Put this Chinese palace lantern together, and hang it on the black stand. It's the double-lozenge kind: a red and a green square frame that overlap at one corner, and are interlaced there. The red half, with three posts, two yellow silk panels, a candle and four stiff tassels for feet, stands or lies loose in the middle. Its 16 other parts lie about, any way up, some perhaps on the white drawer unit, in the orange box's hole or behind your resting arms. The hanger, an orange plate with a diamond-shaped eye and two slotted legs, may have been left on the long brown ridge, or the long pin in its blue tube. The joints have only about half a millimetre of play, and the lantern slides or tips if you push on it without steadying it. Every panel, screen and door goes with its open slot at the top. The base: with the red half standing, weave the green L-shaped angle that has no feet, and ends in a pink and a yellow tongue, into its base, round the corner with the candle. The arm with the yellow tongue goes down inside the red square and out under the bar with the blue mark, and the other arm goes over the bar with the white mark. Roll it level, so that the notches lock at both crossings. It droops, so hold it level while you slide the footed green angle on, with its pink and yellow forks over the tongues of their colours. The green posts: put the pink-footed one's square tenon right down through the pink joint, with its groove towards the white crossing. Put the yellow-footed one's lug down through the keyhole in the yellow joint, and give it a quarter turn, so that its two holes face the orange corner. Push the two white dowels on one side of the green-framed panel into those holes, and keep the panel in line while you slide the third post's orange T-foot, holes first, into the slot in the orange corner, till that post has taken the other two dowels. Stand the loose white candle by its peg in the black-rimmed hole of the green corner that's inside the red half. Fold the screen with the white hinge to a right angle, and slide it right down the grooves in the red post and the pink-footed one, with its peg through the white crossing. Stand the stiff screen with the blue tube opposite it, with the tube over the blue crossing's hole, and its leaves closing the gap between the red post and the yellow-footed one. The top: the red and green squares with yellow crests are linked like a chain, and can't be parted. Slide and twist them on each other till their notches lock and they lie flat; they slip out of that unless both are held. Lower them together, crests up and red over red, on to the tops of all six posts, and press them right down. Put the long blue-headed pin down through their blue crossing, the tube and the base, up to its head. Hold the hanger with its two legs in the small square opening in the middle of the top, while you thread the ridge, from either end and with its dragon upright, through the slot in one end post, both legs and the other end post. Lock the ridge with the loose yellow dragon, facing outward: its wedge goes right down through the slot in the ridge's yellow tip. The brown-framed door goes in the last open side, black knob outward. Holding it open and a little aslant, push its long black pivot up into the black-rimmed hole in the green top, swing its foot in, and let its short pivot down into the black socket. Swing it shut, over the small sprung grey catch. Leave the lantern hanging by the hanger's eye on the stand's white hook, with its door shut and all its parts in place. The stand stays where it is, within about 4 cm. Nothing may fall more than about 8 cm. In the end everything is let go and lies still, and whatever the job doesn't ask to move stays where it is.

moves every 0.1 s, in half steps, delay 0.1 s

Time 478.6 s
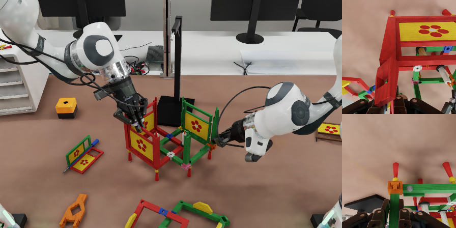C536 R539681454448570549432500427016e661562429 L476658440536587466567500574007e380536392

R496502504
R496502504
R496502504
R496502504
R496502502
R496502502
R498502502
R498502502
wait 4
R496502502
R496502504
R494502504
R494502506
R494502506
R494502506
R494502504
R494502504
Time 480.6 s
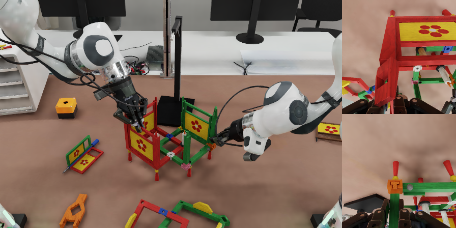C536 R538681455448570549432500427016e660562430 L476658440536587466567500574007e380536392

R494502504
R494502504
R496502504
R496502504
R496502502
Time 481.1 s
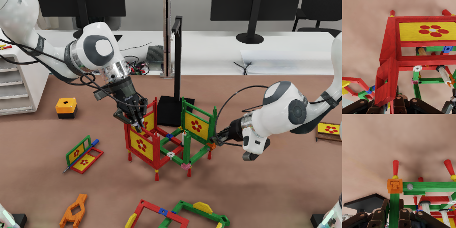C536 R537681456448570549432501427016e660562430 L476659440537587466567500574007e380536392

R496502502
R498502502
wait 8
R498502502
R496502502
R496502502
R496502502
R496502502
R498502502
R498502502
R498502502
R498502502
R498502502
R498502502
R498502502
R498502502
R498502502
R498502502
R498502502500502498514 L502500498500500500514
R498502502500502498512 L502500498500500500512
R498502502500502498512 L502500498500500500512
R496502502500500500505 L502498496
R498496504 L504494498
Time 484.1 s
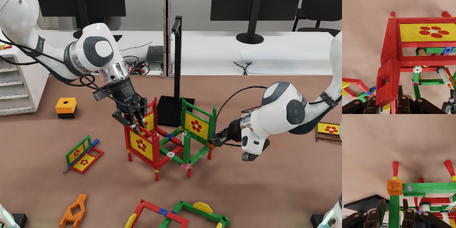C536 R537682456449571549432501427028e659562431 L475659441536587467567500574019e380536392

R500494504 L506494498
R500494504 L504494500
R500496500 L504494500
R502496500 L504494500
R502496498 L504494500
R502496498 L504494500
R502496498 L504494500
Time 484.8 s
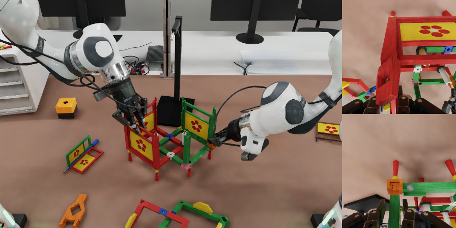C536 R537681456449571549431501427028e659562431 L475659440536587467567500574019e380536392

R502496498 L502496500
R502496500
hold
hold
hold
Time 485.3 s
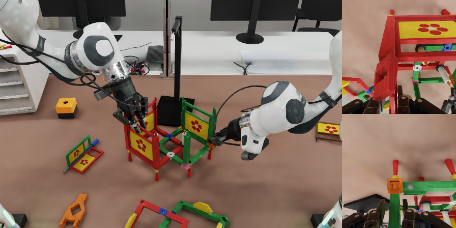C536 R537681456449571549431500427028e659562431 L476659440537587467568500574019e380536392

hold
hold
hold
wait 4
R510488486 L492484508
R522474478 L484466514
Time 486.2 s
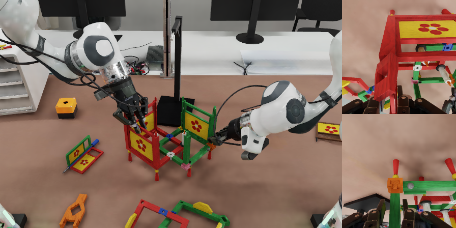C536 R537681456448570549432500427028e660562430 L476658440537587466568500574019e380536392

R532462470 L476450522
R544458468 L470440526
R546454474498504494500 L458424524506500502500
R544454478498504492500 L448412518508502504500
R536444484500504490500 L428408510510508504500
